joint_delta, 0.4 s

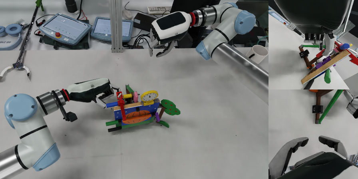R joints 69 -32 37 -102 220 -81, 721 -157 225, -22 38 -90, -15 90 42, 27, tips 25 109 203, 29 148 205, 11 102 144, -14 105 142, -31 108 141. L joints -35 -123 -96 10 87 61, 524 5 147, -39 -78 -49, 89 -45 1, 24, tips -29 101 209, -31 139 211, -15 98 148, 10 103 143, 26 109 141. Camera 189 -13 804, 52 -6 -85, -5 -100 4

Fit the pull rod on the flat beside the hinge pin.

R500500500500500500504t500501500i500500500r500500500 L503499503493496499498t500501500i500499500m500500500r500500500l500500500
